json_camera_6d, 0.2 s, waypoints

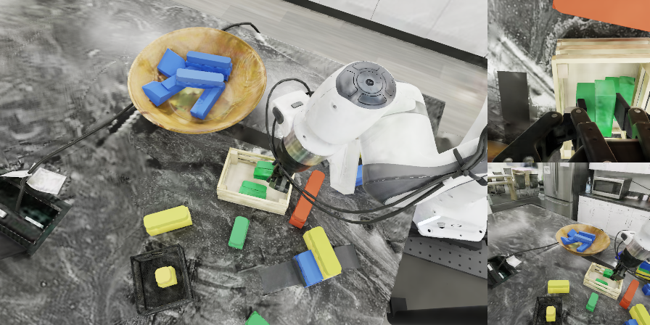R 68 23 688, -24 34 91, -28 87 -40, 33. Camera 697, 1 -45 -89
{"arm": {"position": [0.068, 0.023, 0.688], "rotation": [0.930, 0.350, 0.110, -0.281, 0.873, -0.397], "gripper": 0.033}}

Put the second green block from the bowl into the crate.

{"arm": {"position": [0.071, 0.028, 0.712], "rotation": [0.923, 0.370, 0.108, -0.304, 0.871, -0.385], "gripper": 0.005}}
